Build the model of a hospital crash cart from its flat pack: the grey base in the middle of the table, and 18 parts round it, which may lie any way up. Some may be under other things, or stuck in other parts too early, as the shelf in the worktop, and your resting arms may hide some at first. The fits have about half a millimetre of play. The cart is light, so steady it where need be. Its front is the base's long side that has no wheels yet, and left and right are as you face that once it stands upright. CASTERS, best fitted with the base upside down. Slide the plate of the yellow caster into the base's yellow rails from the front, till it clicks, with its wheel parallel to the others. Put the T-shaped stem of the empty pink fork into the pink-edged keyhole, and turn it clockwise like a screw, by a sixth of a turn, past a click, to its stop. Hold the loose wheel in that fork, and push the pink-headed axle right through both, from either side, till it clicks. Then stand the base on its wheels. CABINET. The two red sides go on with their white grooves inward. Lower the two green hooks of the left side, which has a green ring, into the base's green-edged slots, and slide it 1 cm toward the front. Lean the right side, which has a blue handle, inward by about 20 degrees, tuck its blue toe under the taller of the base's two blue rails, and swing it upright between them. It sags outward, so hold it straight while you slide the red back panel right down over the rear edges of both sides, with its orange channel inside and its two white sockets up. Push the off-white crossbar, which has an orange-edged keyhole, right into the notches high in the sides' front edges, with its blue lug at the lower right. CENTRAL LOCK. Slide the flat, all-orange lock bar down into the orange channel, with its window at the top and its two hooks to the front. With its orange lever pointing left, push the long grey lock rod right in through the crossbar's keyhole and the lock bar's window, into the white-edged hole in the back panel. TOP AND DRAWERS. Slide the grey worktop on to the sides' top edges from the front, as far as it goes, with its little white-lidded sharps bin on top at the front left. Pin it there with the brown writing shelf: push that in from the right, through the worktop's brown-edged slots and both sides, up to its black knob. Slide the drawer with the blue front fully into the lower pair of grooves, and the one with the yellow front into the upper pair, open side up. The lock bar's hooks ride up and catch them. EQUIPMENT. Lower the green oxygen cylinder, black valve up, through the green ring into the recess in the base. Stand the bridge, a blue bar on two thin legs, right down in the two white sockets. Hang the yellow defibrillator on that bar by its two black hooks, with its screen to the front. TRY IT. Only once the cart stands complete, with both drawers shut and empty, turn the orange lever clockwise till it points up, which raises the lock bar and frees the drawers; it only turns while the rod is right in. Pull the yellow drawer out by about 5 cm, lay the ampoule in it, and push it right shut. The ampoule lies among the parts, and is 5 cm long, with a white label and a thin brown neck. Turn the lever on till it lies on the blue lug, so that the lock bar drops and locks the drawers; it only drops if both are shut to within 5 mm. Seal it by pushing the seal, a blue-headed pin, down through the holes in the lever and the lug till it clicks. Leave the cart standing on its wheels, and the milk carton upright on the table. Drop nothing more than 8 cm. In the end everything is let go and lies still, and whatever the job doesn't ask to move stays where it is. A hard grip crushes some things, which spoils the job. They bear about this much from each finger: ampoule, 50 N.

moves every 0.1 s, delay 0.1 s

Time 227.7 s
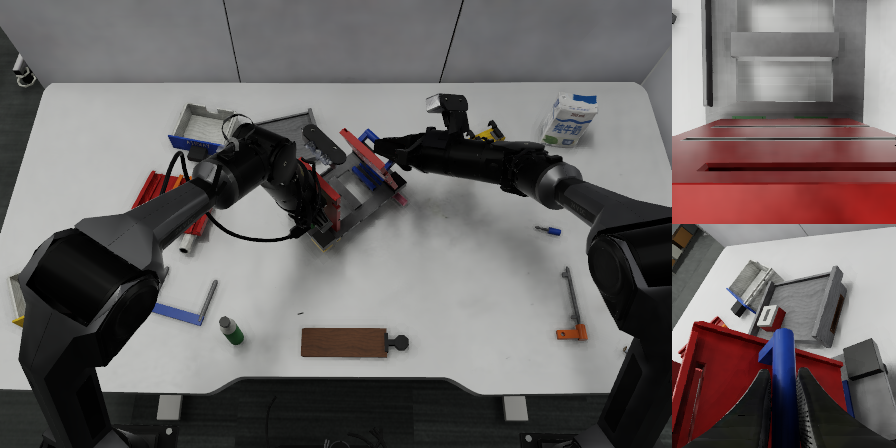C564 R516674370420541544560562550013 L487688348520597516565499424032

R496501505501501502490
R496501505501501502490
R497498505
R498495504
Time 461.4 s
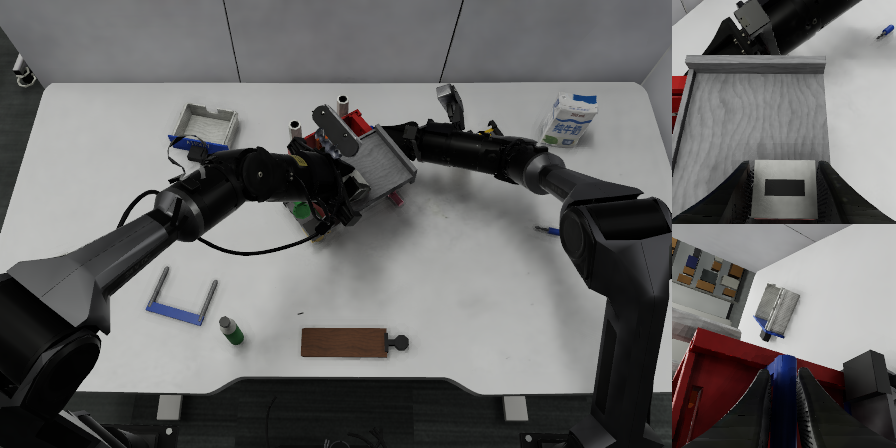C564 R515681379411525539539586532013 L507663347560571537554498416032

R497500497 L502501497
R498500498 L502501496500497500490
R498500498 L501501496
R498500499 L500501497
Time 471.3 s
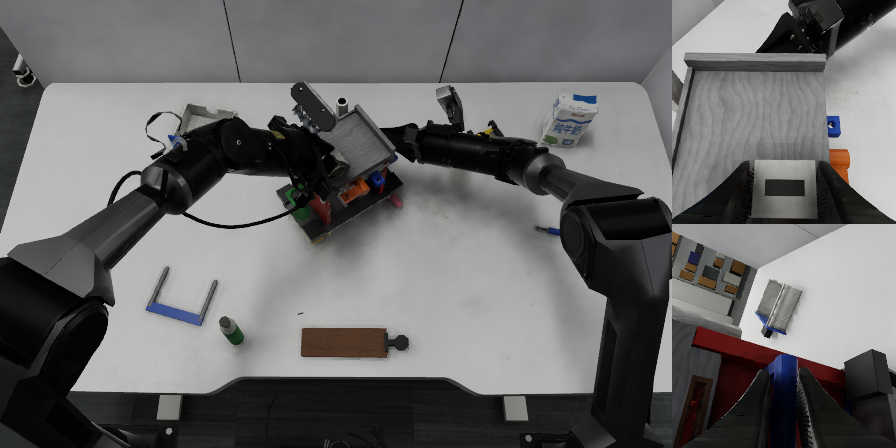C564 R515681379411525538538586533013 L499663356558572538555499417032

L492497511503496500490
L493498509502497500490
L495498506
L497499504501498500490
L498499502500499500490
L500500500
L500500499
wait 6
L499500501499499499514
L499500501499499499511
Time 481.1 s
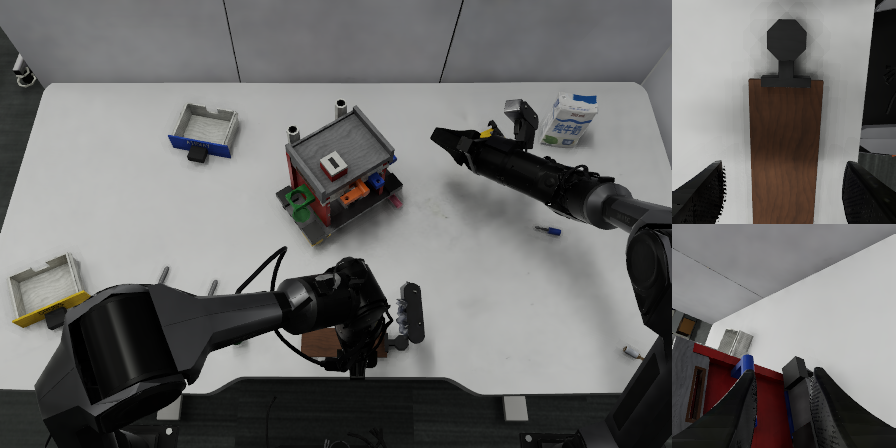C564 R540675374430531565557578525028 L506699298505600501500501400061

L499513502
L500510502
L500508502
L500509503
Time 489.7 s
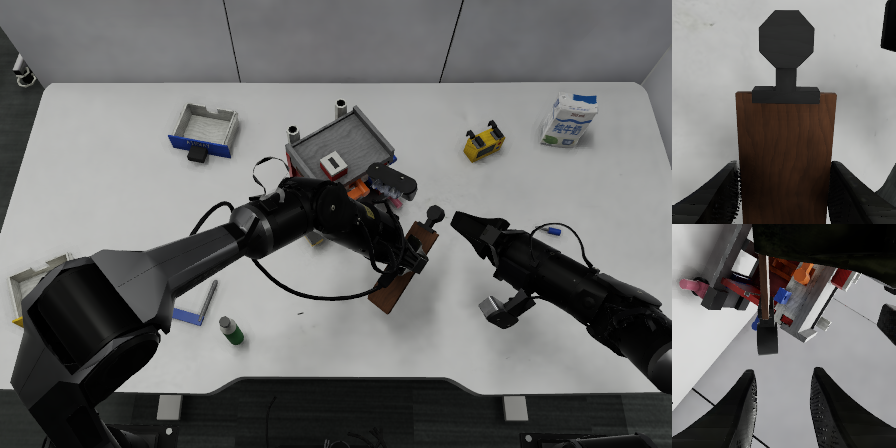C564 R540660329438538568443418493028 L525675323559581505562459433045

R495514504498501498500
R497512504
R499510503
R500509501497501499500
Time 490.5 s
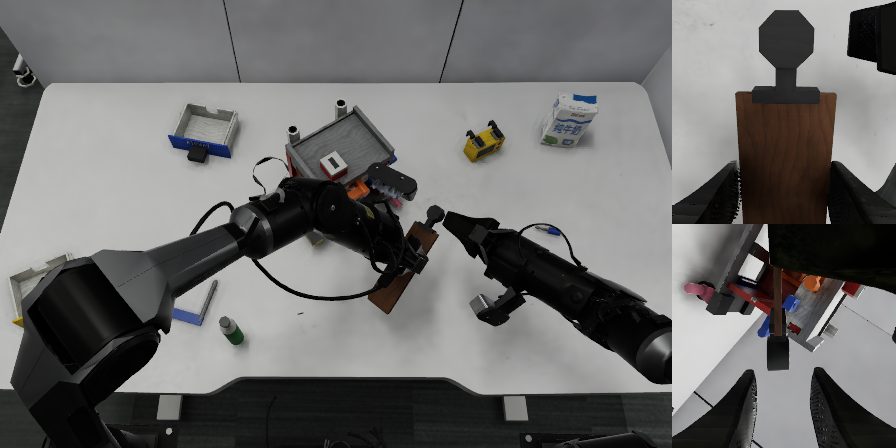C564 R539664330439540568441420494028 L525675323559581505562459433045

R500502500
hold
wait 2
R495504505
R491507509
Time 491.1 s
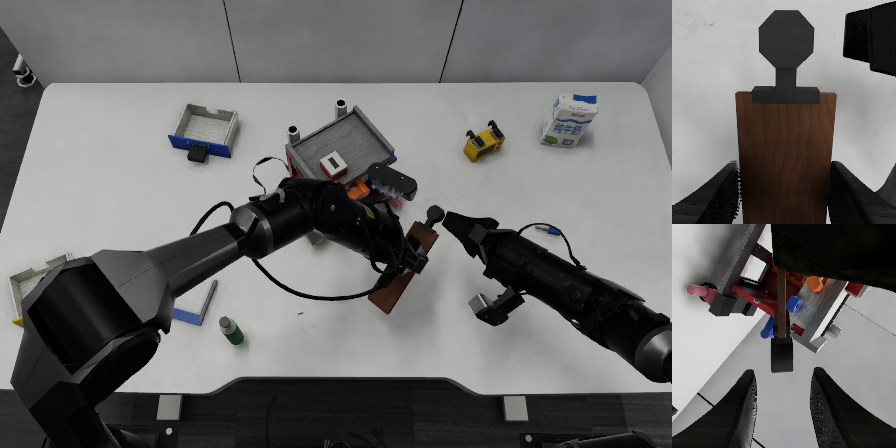C564 R539664331439540568441419495028 L525675323559581505562459433045

R489507512499500500500
R493502510
R494500509
R494501508
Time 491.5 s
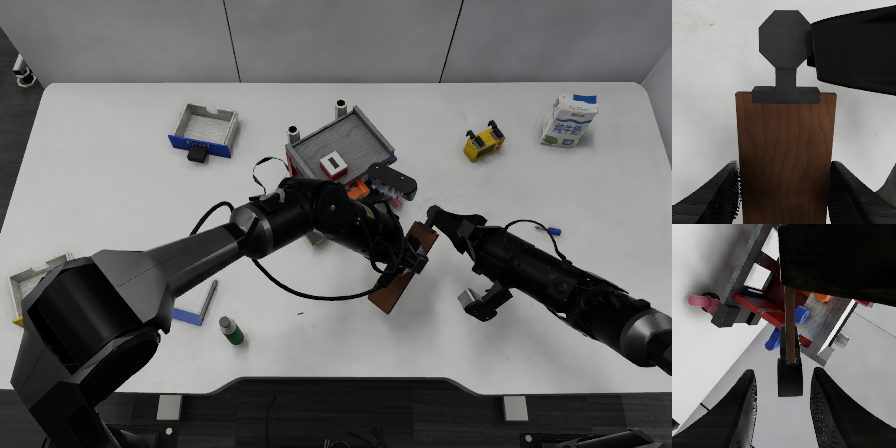C564 R536667333439542567441419497028 L525675323559581505562459433045

R493501509
R494501509
R494500509
R494500508
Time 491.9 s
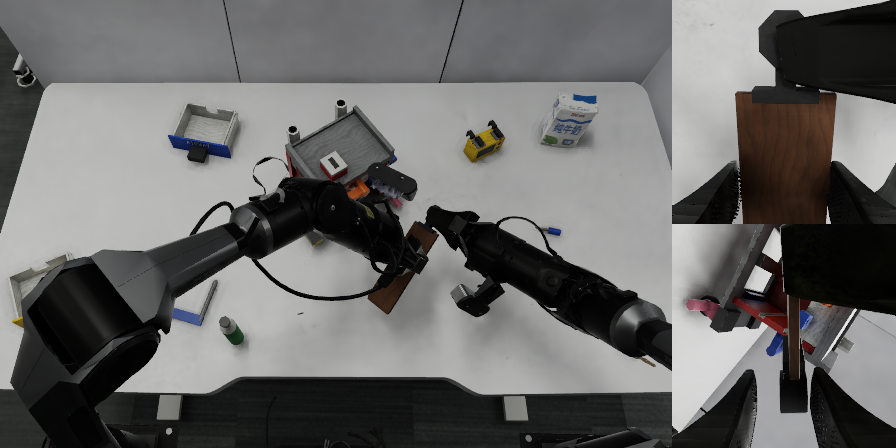C564 R534669335439542567441419497028 L525675323559581505562459433045

R494498507
R496497505
R498496504
R498496503
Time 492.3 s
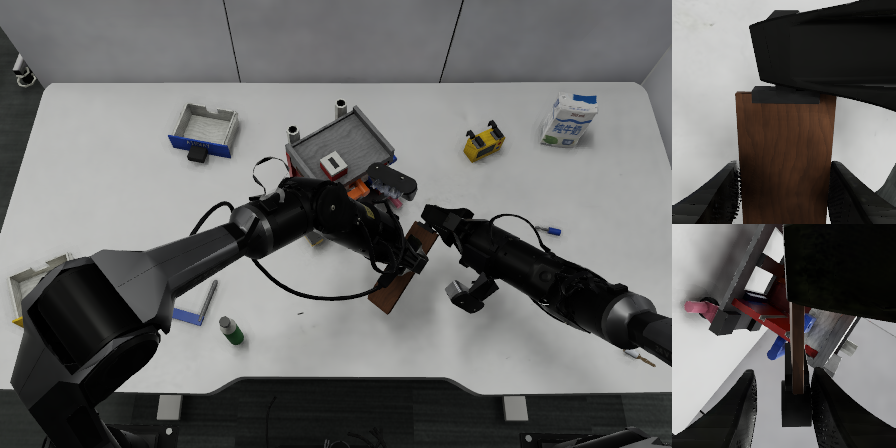C564 R533670337439543567441420497028 L525675323559581505562459433045

R499495502
R499495502
R499495502
R498495502501500501472
R498496501501500501472
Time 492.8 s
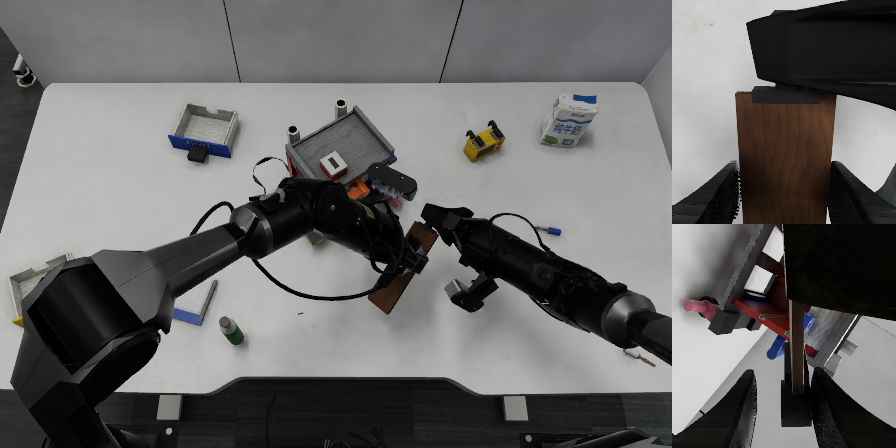C564 R533670337439542567441419497022 L525676323559581505562459433045

R500499500500501500486
R501500500500501500488
R501500500499501500488
R501500500499501500488
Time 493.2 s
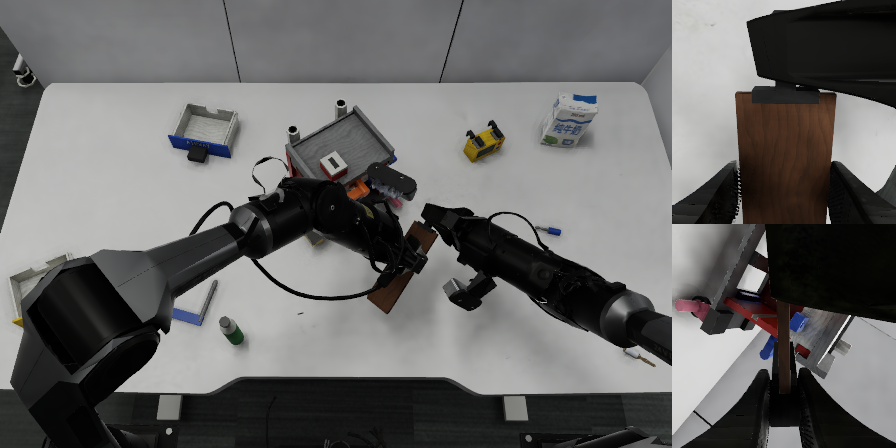C564 R532669337439541567441419496014 L525676323559581505562459433045

hold
hold
hold
hold
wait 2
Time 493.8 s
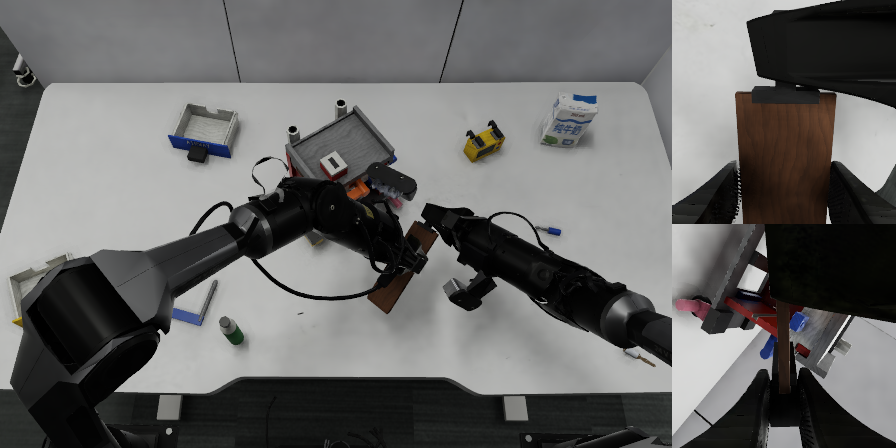C564 R532669337439542567441419496014 L525675323559581505562459433045

L500500500500500500520
L500500500500500500520
L500500500500500501517
hold
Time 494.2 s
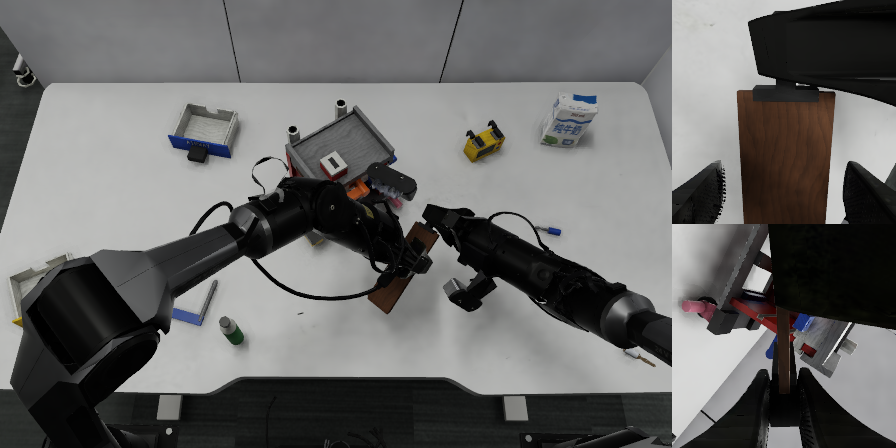C564 R533670337440543567441419499014 L525675323559581505562459433063

R498498500
R499498500
R499498500
R499498500 L492489498
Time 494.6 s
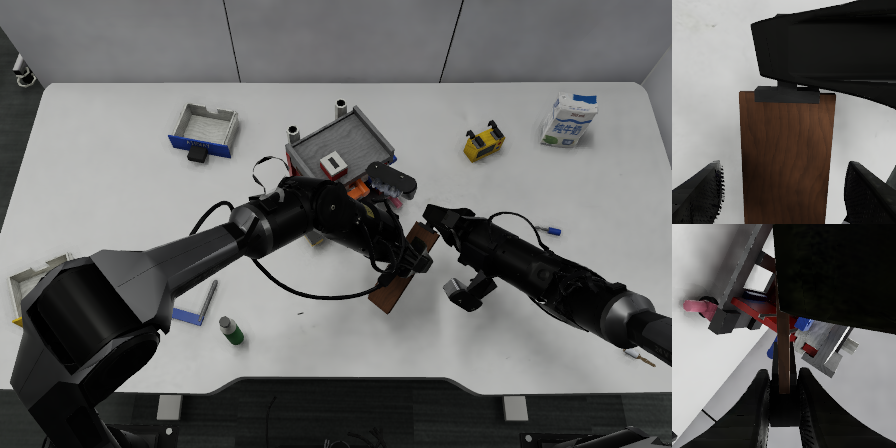C564 R533670337440543567441419499014 L525675324559581505562459433063

L484477498
L481465498502500498500
L481459500503499497500
L484464502504499497500
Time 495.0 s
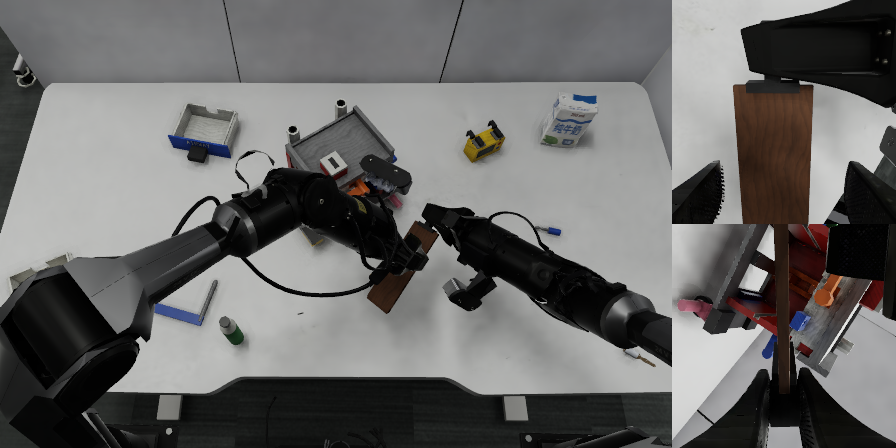C564 R532669337439542567441419497014 L523669322559580505561459432063

R500490518502502504490 L487462503506499496491
R499478537504504509490 L489457506509498494491
R500473545504505512490 L485465517511494496490
R501473544504505513490 L480476526512491498495
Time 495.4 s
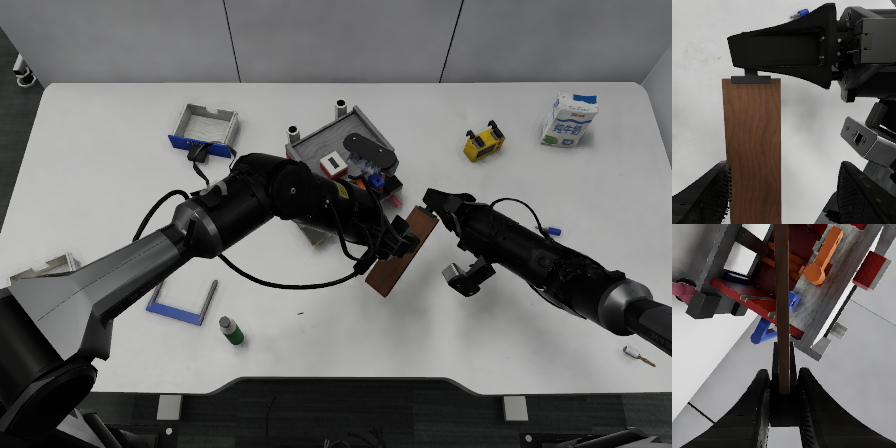C564 R533665344439537570445417496014 L519654323564576512559461429054

R502478538503504512490 L478487531511489500500
R503479537503503511490 L475493535512488501500
R504479537503503511490 L472498535512487502500
R504479536503503511490 L471501534511487503500
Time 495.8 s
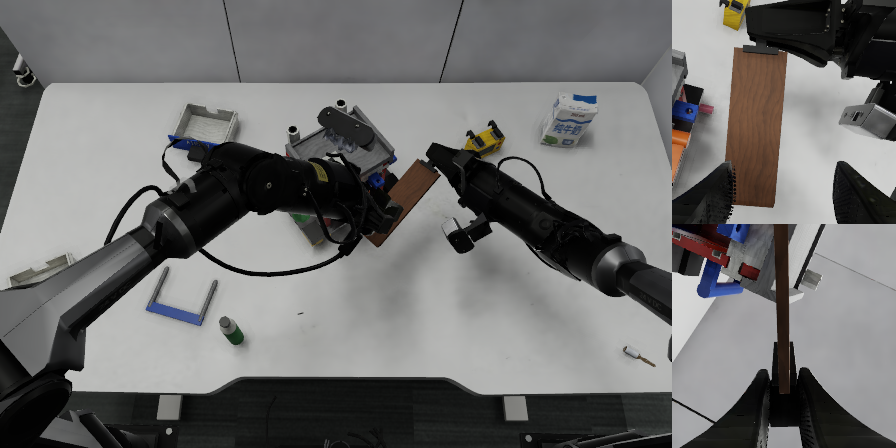C564 R534657357439525575456411494014 L512649332562573528566470431051

R506480536503503511490 L470502535512487503500
R508480537503503512490 L468501536512487504500
R509481536503503511490 L468501534512488503500
R512484537502503512490 L467500534513489503500
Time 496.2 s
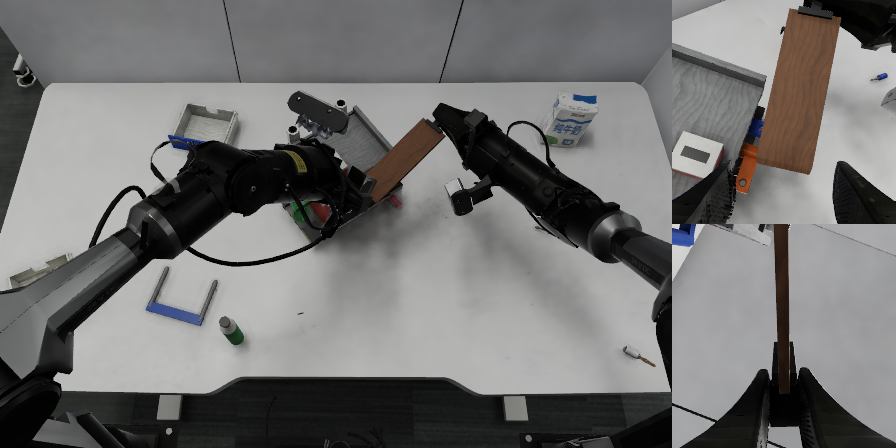C564 R536651370439514578466406491014 L504649343555571544575481437051

R514486538502502512490 L465500533514489503500
R514489537502502512490 L467499531514490503500
R516497537501502512490 L466497530515491503500
R517505537499502512490 L465495529515491503500
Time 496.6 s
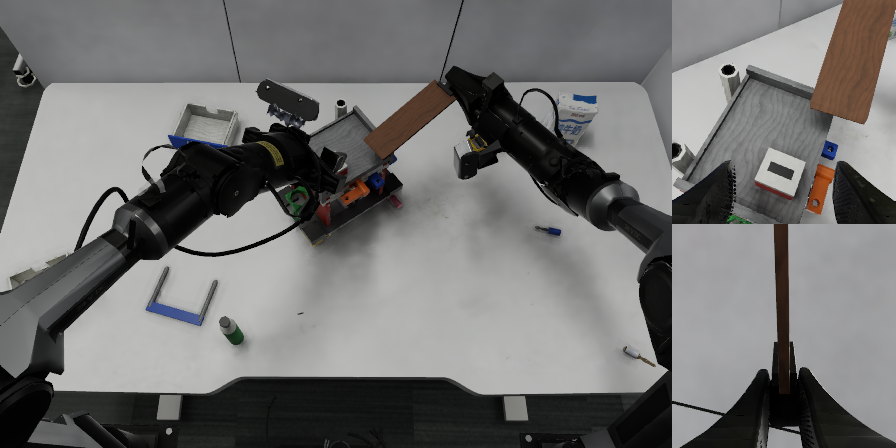C564 R540647381441505580476404488014 L495649351548567558582491443051

R518510534498501512490 L466494527515492503500
R517520529496501511490 L467492524516494503500
R515528524494501510490 L467491522517495503500
R512532520493501508490 L470491520516496502500
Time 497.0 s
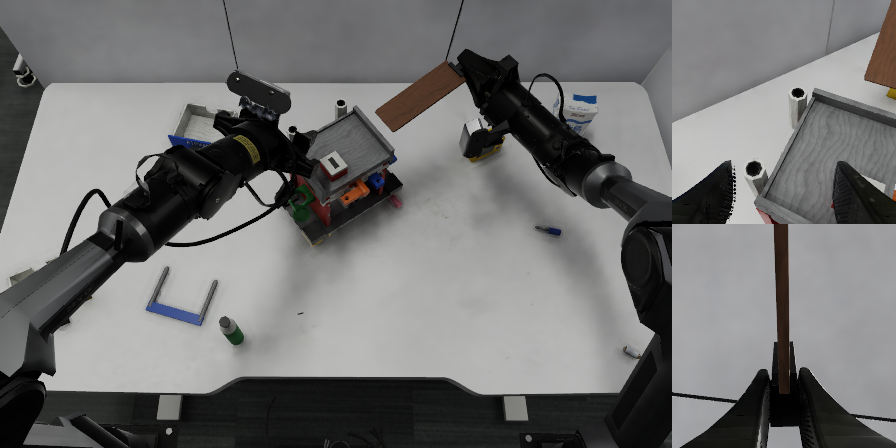C564 R547651393442499582488401490014 L483647361539557572586505450051

R510536516493501507490 L472490516517499502500
R509538513493501507490 L473490512518502502500
R506531510494501506490 L479491507516503501500
R497526501496501505490 L483494499516508501500
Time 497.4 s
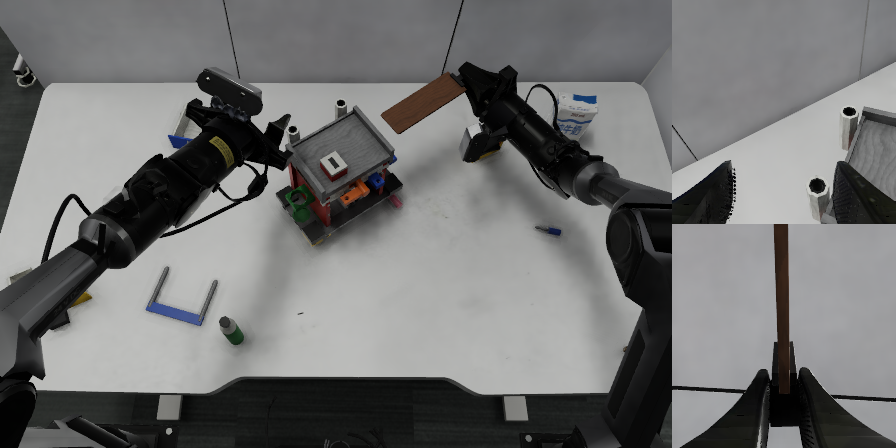C564 R550664397443502582495400498014 L474645366537544582586516452051

R487523494498501504490 L487497492516513502500
R487514493499501503490 L495505479512519501500
R489510495 L501512469508523500500
R494505497 L506521463501522498500
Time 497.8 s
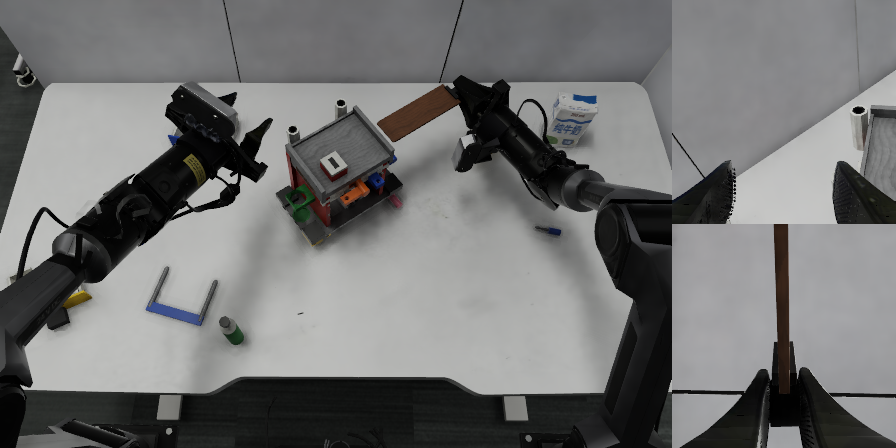C564 R548670397444501583498400500014 L470644363548532582579526444051

R497502498 L509527462496521497500
R498503498 L508524468494517497500
R497503499 L506528472491514497500
R498502499 L505534474488512498500
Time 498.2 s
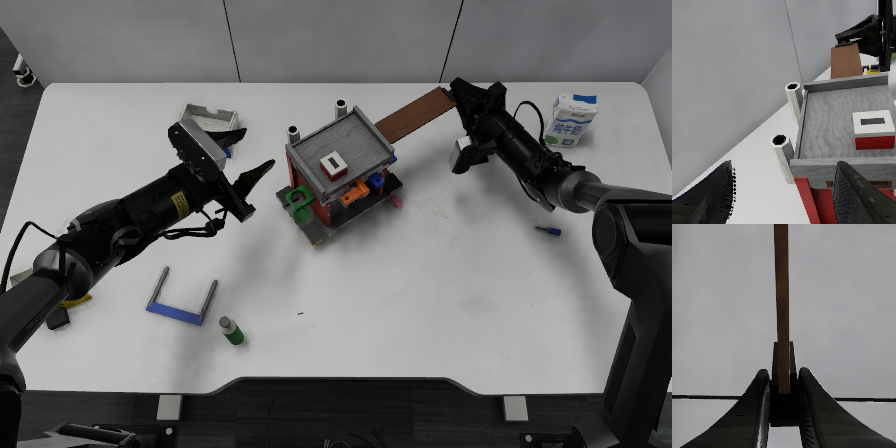C564 R548671396444501583498400501014 L472651352565533569565523428051

L504538476487510498500
R498501499 L503545484485507498500
R498501499 L502547491484504498500
L501546495485502499500
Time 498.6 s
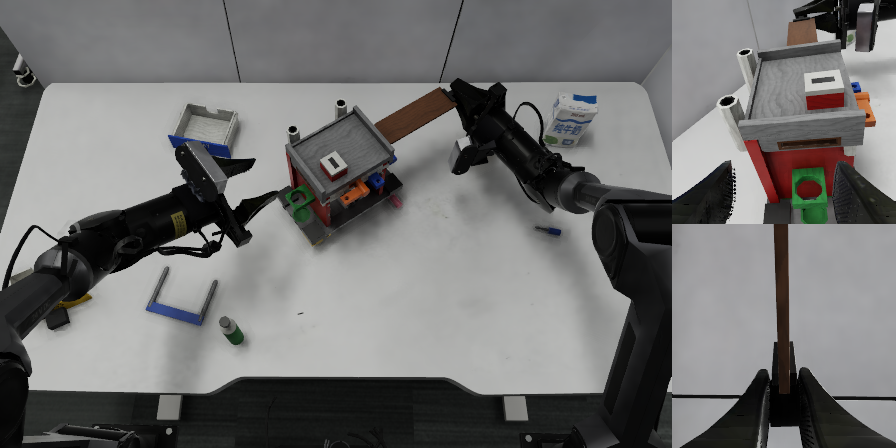C564 R548671396444502583499400501014 L473662346571540557557514419051

L500537496487501499500
L504530499491500499500
L507524501493500499500
L509520503495500499500
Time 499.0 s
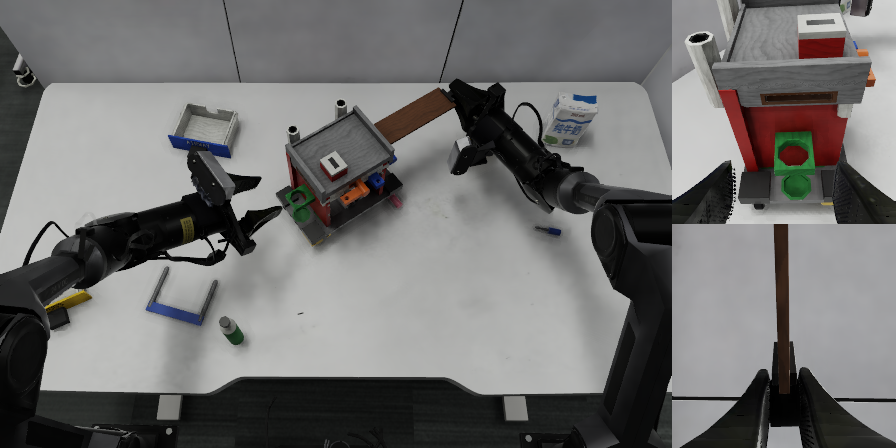C564 R547671396444502583499400501014 L474672346572547552556505417051

L509516504496500499500
L507514505497499499500
L505512505
L504512505
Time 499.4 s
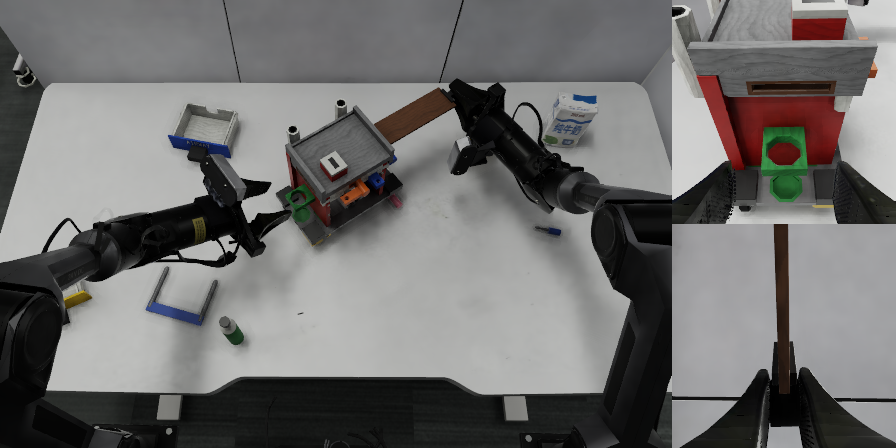C564 R547671396444502583499400501014 L477676346573548549556501417051

L504511505498499500500
L504512505
L503510504
L501508502
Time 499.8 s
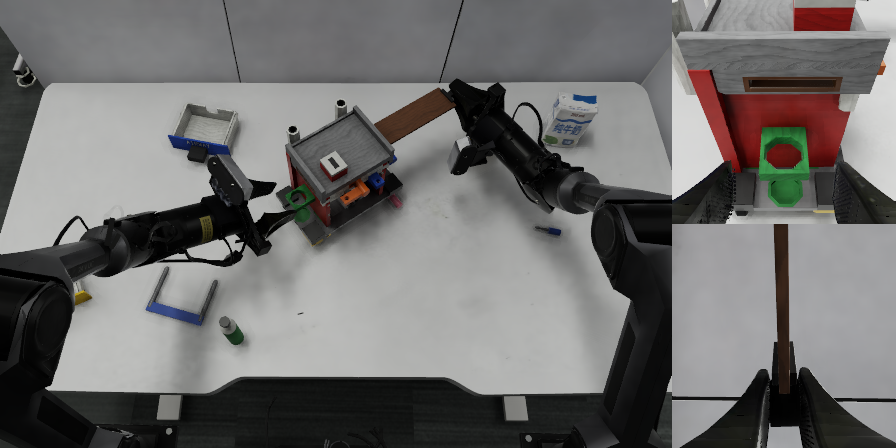C564 R547671396444502583499400501014 L478679348573548549556500417051

L499506501
L499505501
L499505501
L499505501
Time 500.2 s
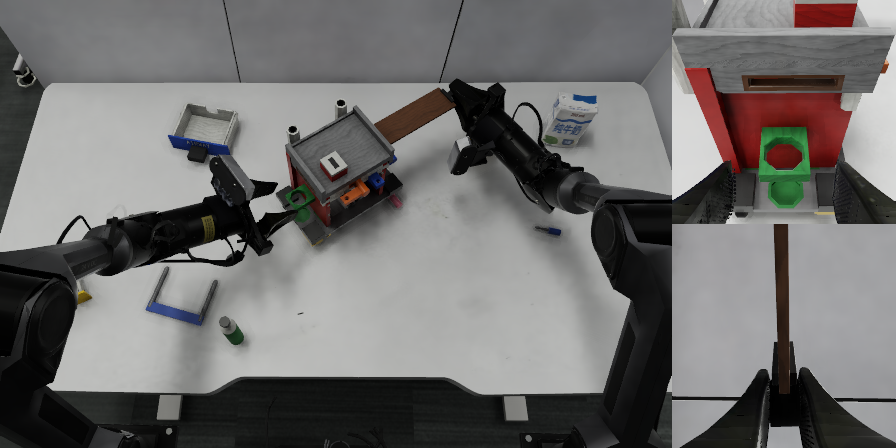C564 R547671396444502583499400501014 L479679348572549549556500417051

L499504501
L499502500
hold
hold
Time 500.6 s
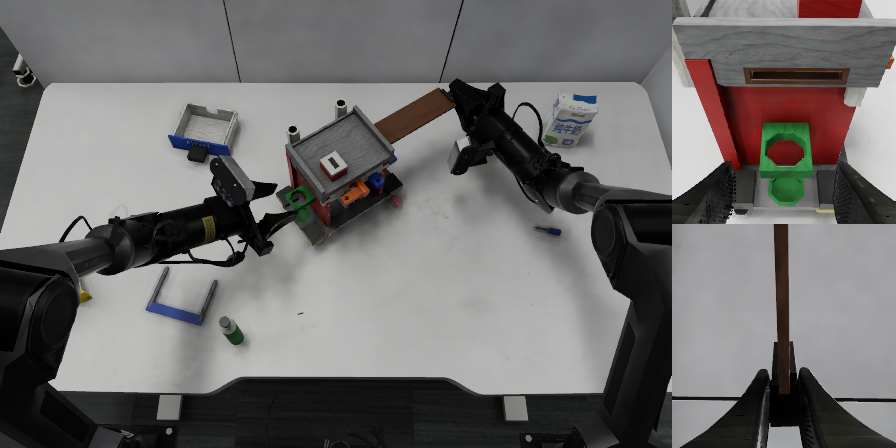C564 R547671396444502583499400501014 L478680348572549549556500417051

hold
L506504504
L510507507
L513508509
L509505507500500500500
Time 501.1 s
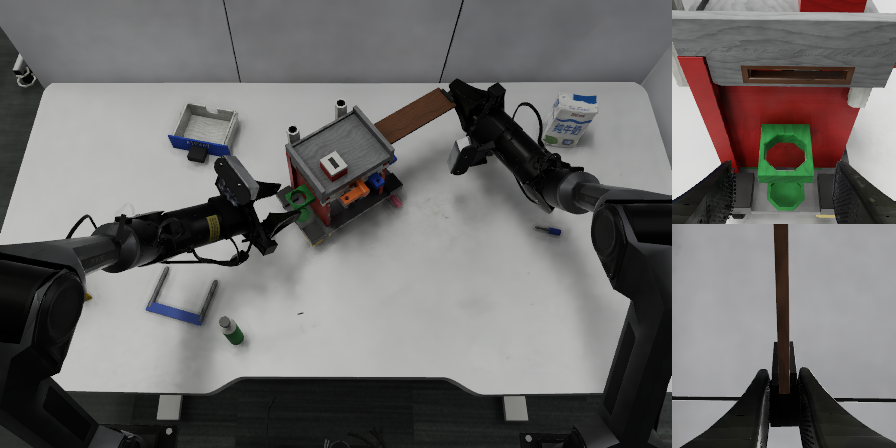C564 R547671396444502583499400501014 L480682349572549549556499417051

L508504506
L507503505
L508504505
L508504505
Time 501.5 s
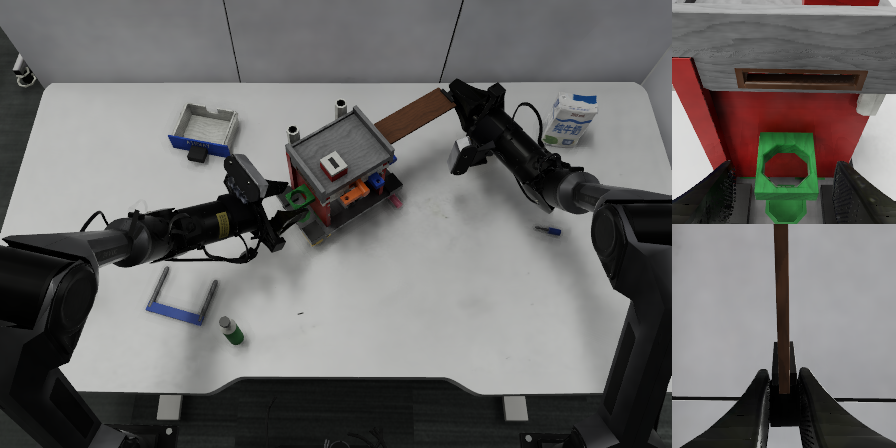C564 R547671396444502583499400501014 L483684351572549549557499418051

L508504505
L508503505
L506502504
L504500503
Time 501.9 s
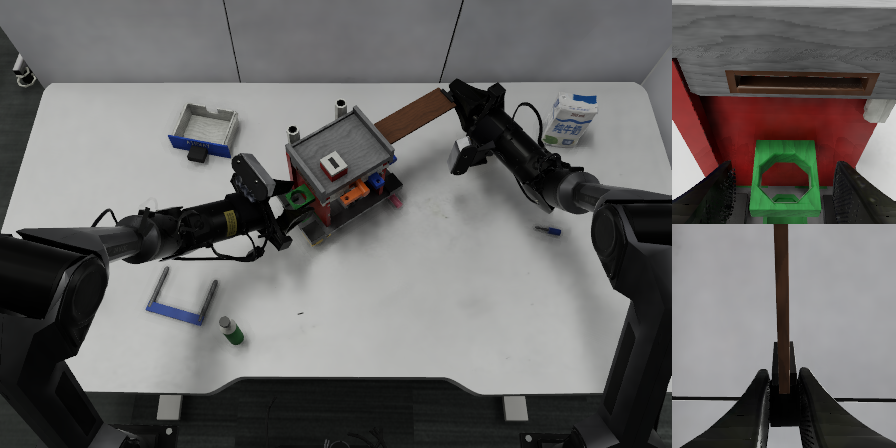C564 R547671396444502583499400501014 L485686352572549549557499418051

L502499502
L502499501
hold
hold
hold
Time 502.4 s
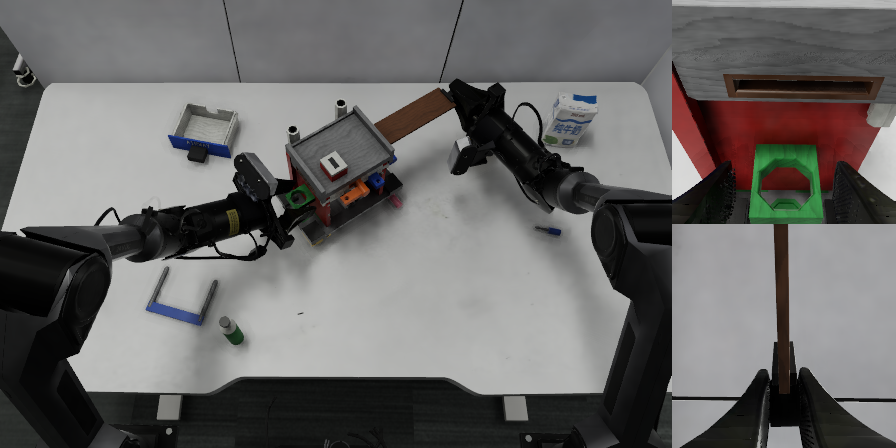C564 R547671396444502583499400501014 L485686353572549549557499418051

L500499500500499500460
L500499500500499500460
L500500500500500500464
L500500500500500500469
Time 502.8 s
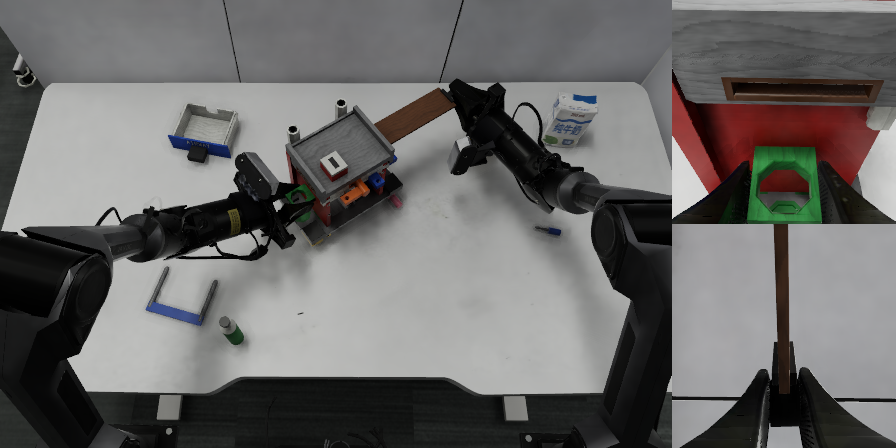C564 R547671396444502583499400501014 L486686353572549549557499418032

L499500500500500500469
L500500500500500500469
L499500500
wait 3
R500500500501499500490
R499500499
R497500499501499501490
R496500498
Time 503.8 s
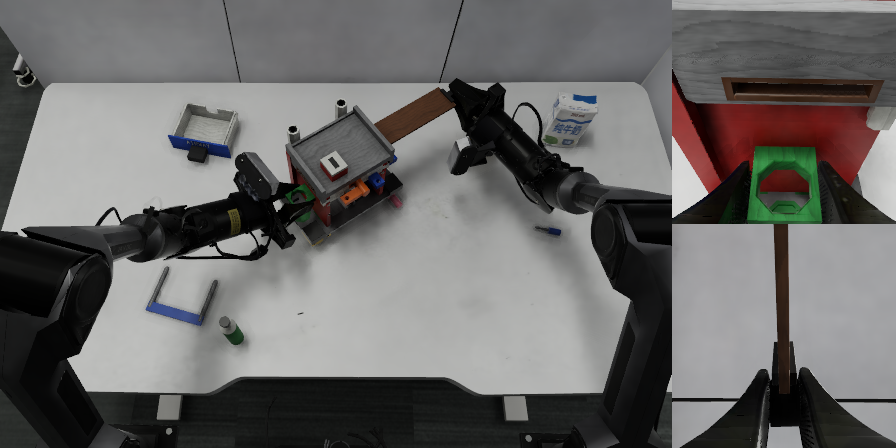C564 R547671396444501583499400501014 L486686353572549549557499418032

R497501498501499501490
R497501498
R498501499
R498501499
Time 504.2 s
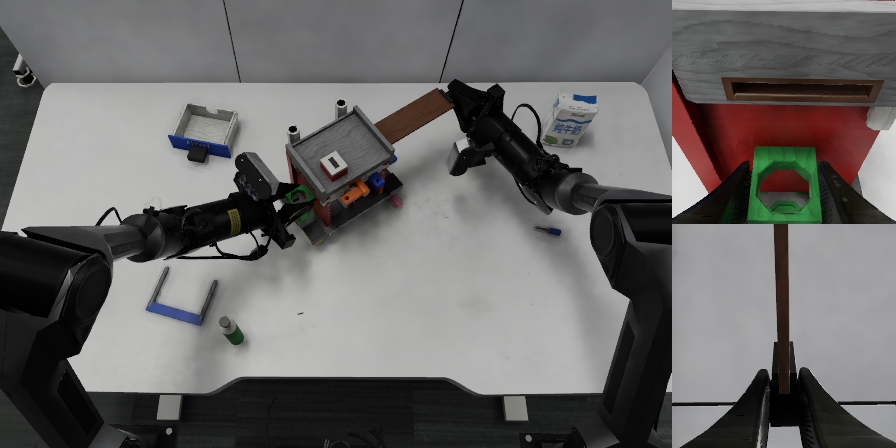C564 R547671396443500582500400500014 L486686353572549549557499418032

R498501499
R498501499500499500490
R498501499
R497501498
R497500498
R497499498
R497500500
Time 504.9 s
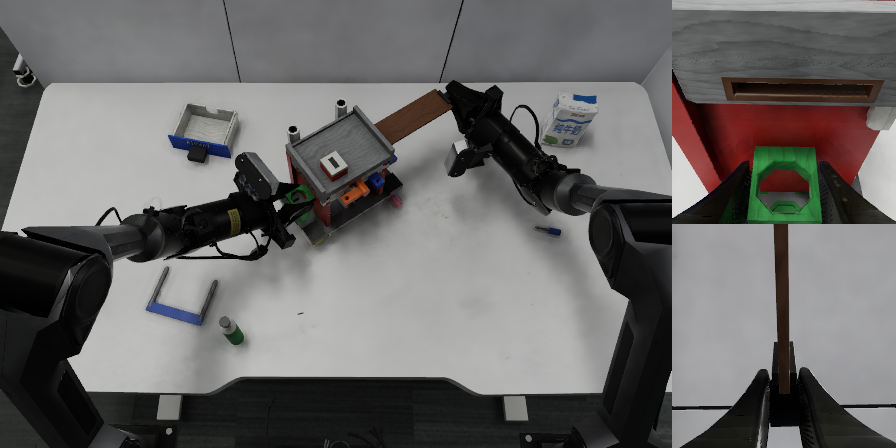C564 R546671395443499582501400500014 L486686353572549549557499418032

R497501501
R499502500
R501502498
R500499498
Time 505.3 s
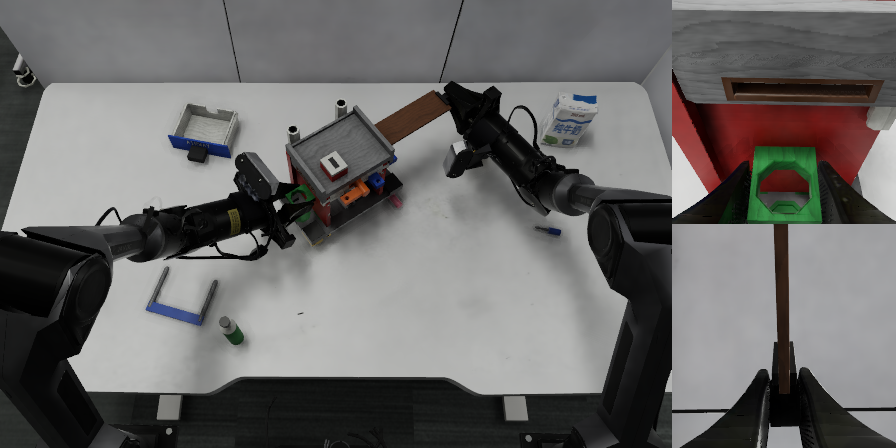C564 R545671395442500582501400500014 L486686353572549549557499418032

R499497498
R498497499
R498497499
R497497498
R496498498
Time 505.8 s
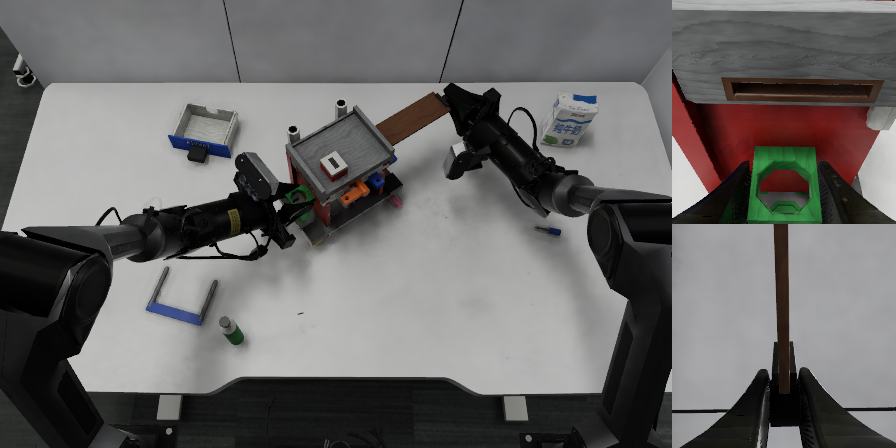C564 R545672394442500582501400500014 L486686353572549549557499418032

R496497498
R495497498
R496497498
R497497498
